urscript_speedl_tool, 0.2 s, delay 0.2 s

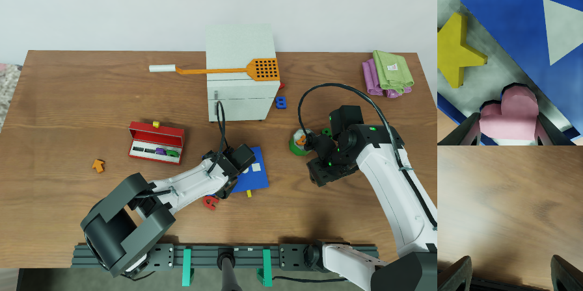R 301 660 154, 6 100 -4, 93 -4 35, 56. L 0 768 153, -7 99 11, 82 12 -56, 39. Camera 794, 1 94 34, 100 -1 0

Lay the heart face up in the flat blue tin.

speedl(in_tool([0.000, 0.000, 0.000, 0.00, 0.00, 0.00]), a=5) # right
rq_move(95) # right
speedl(in_tool([0.005, -0.011, -0.001, 0.01, -0.02, -0.01]), a=5) # left
rq_move(104) # left
